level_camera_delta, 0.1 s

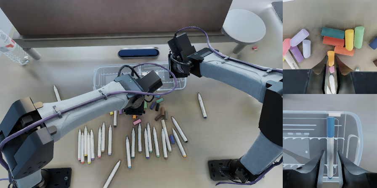R 161 626 335, -3 87 49, 100 -1 8, 23. L -19 631 154, 2 99 16, 100 -1 -8, 11. Camera 646, 1 94 35, 100 -1 0

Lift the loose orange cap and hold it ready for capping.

R498470502507500505501 L499468500505500494489
